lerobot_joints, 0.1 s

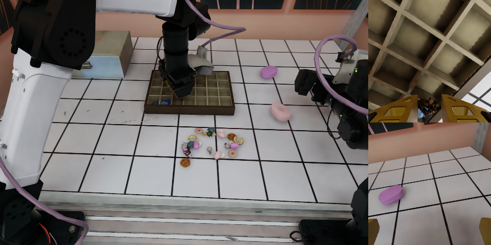R joints -5 90 12 65 2 7, 362 -337 101, 97 -11 -22, -13 -98 -11, 93. L joints -37 130 110 -69 0 20, 357 41 52, 2 -1 -100, -84 -55 -1, 16. Camera -151 4 468, 69 3 -72, 3 -100 -1
{"right_j1.pos": -4.7, "right_j2.pos": 89.5, "right_j3.pos": 11.9, "right_j4.pos": 65.0, "right_j5.pos": 2.1, "right_j6.pos": 7.3, "right_grip.pos": 100, "left_j1.pos": -37.3, "left_j2.pos": 130.0, "left_j3.pos": 110.0, "left_j4.pos": -68.9, "left_j5.pos": -0.2, "left_j6.pos": 19.8, "left_grip.pos": 17}

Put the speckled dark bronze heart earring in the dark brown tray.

{"right_j1.pos": -4.7, "right_j2.pos": 89.5, "right_j3.pos": 11.9, "right_j4.pos": 65.0, "right_j5.pos": 2.1, "right_j6.pos": 7.3, "right_grip.pos": 100, "left_j1.pos": -37.6, "left_j2.pos": 130.5, "left_j3.pos": 108.9, "left_j4.pos": -67.9, "left_j5.pos": -0.3, "left_j6.pos": 19.5, "left_grip.pos": 33}
